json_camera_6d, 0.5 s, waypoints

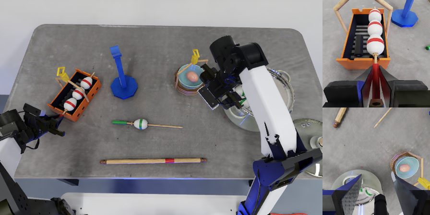R 173 -40 730, -6 31 95, -59 -78 22, 57. L -386 39 852, 30 -32 90, 91 39 -17, 13. Camera 852, 2 -45 -89
{"right": {"position": [0.173, -0.040, 0.730], "rotation": [-0.809, 0.543, -0.226, -0.585, -0.780, 0.220], "gripper": 0.057}, "left": {"position": [-0.386, 0.039, 0.852], "rotation": [0.292, -0.866, -0.407, 0.907, 0.385, -0.169], "gripper": 0.013}}

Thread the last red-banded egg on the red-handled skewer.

{"right": {"position": [0.173, -0.040, 0.730], "rotation": [-0.812, 0.539, -0.227, -0.582, -0.782, 0.225], "gripper": 0.058}, "left": {"position": [-0.382, 0.045, 0.860], "rotation": [0.273, -0.872, -0.406, 0.904, 0.377, -0.201], "gripper": 0.000}}
